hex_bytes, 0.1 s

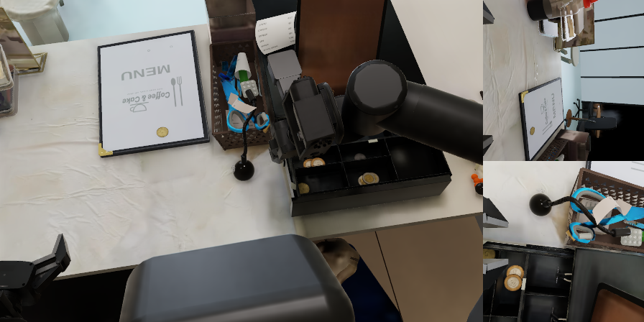R 71 762 438, -7 97 24, 96 0 28, 36. L -370 746 282, 1 27 96, 100 0 -1, 107. Camera 891, -2 88 48, 100 2 0

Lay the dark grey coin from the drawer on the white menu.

7EE938802811773830A96800800800800800800000
